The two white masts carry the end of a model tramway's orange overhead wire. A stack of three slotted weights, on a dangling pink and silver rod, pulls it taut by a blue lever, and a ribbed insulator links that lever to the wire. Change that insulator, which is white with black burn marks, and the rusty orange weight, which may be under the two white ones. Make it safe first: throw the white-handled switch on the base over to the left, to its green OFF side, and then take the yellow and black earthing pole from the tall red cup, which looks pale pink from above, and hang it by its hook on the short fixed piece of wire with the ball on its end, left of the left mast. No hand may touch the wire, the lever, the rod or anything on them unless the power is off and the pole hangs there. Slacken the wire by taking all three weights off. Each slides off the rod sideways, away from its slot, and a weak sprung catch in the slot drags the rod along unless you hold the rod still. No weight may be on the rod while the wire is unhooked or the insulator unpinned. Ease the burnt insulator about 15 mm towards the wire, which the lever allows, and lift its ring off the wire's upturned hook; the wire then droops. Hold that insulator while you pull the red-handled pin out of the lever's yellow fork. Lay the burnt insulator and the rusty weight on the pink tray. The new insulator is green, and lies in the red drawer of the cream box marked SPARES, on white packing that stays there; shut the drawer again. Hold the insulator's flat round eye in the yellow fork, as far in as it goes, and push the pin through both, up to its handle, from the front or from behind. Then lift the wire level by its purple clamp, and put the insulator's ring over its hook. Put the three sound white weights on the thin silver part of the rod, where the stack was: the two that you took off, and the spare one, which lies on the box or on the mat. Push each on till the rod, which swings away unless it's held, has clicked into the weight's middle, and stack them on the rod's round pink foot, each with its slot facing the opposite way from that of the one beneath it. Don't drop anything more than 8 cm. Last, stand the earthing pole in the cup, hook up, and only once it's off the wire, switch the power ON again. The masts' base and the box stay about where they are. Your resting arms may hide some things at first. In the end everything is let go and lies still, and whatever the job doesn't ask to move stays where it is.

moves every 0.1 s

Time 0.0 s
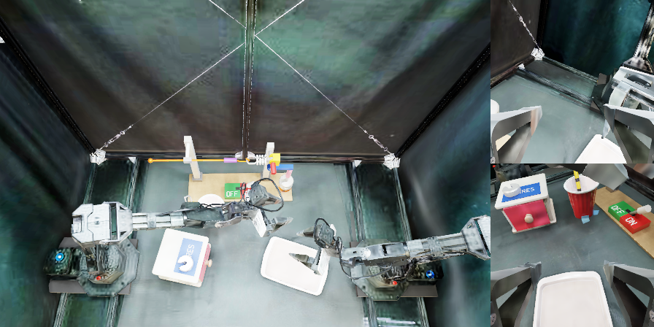C563 R540767311419551530459489409065 L537753335593529521471526592065

R495503509500505498494 L486497496500501505494
R490506518501509496494 L471495492500503510494
R490503517501509498500 L474490493500502507500
R487500518501510499491 L472485491501500506492
R484499521502511499491 L471489489501500507492
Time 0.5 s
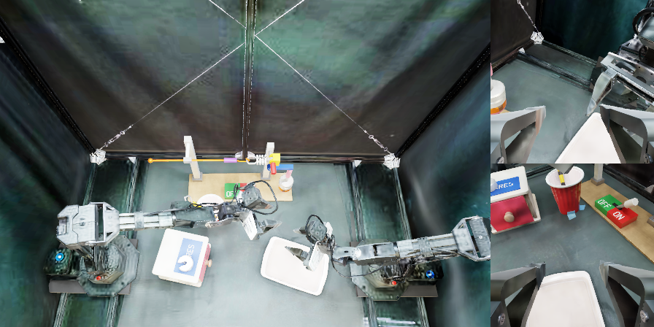C563 R538772317426555539449493414054 L528754331590541517471525592055

R487498517502509499495 L475489492504499507495
R487498518502509500500 L472489490507500508500
R490495512501506501500 L480491493506501506500
R488498518502509501491 L475490491505499505493
R485501523502511500491 L469493487504497506493
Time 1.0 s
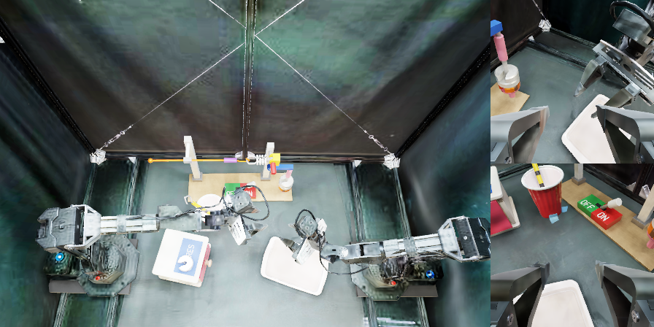C563 R534775325434557549439497421045 L517752327584549521467518593048

R482503528503514500495 L463492483505497508495
R487499520502509501500 L475493488504499505500
R487499520503509502491 L474495490505498504492
R485501524504511502491 L468498490505495505492
R483504529504514501495 L462497485507495505496
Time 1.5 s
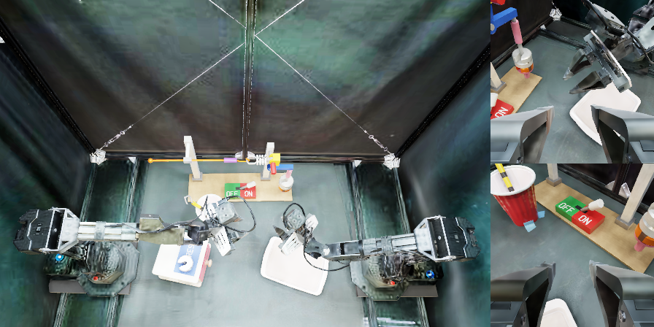C563 R529780334445557561427502432034 L503751321578555528461509591038

R488499521503510502500 L475497489505497504500
R487501524504510503491 L477499493506497503494
R485504529505512503491 L473501495506495502494
R485505530505512503495 L473501493506496502500
R485506533506513504490 L484500494504499501500
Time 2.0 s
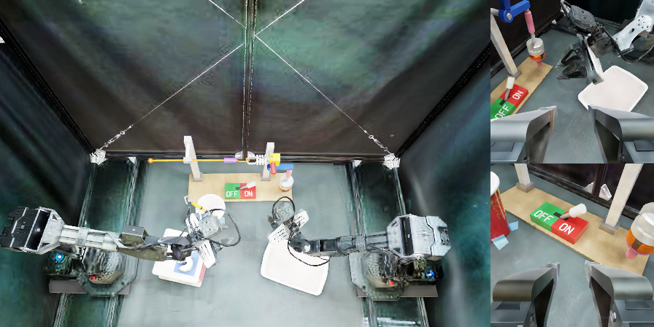C563 R525786345457554572416506446023 L492751316575556535456502590032

R485508534507514505491 L493500501
R486506532507512505495 L497501503
R487506532507511506492 L499500503
R488505531507511506492 L499500504
R489504529507510506500 L500500503
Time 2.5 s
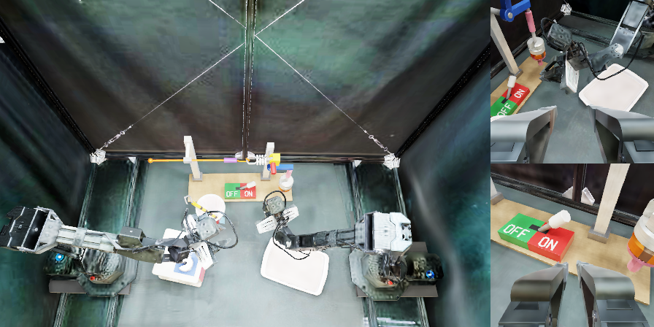C563 R522794359469546583408507462008 L491751315575556536456501590032

R490500523506508506500 L500500503
R491498519505506506493 L500500503
R493496516505505506493 L500500503
R494495514504504506500 L500500503
R494493513504504505500 L500500503
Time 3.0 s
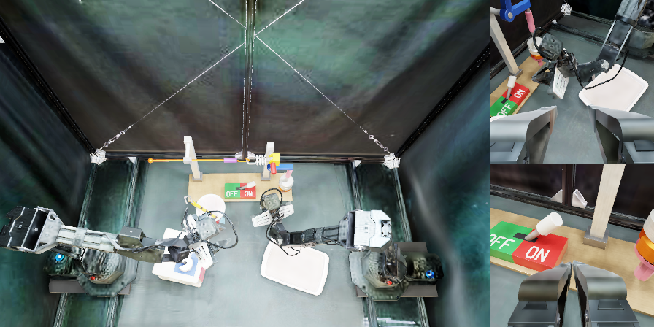C563 R520799365474541587405506469000 L491751315575556536456501590032

R494491511504503505500 L500500503
R494492510504503505500 L500500503
R494492510503503505500 L500500503
R495491510503503505500 L500500502
R495489509503503505500 L500500502
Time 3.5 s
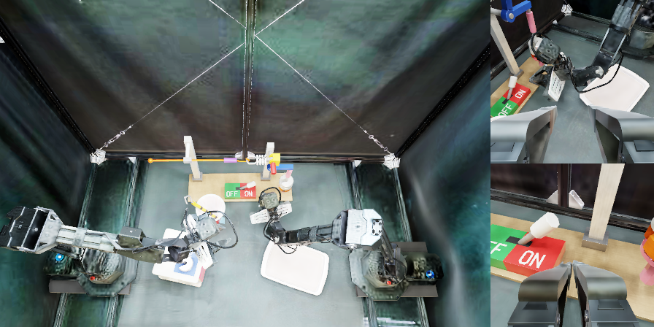C563 R520801369477539589404506473000 L491750316575556536456501590032

R496488506502502505500 L500500502
R496487504502501505500
R496487503502501504500
R496487503502501504500
R496487503502501504500
R496487503502501504500
R496487502501501504500
R496486502501501504500
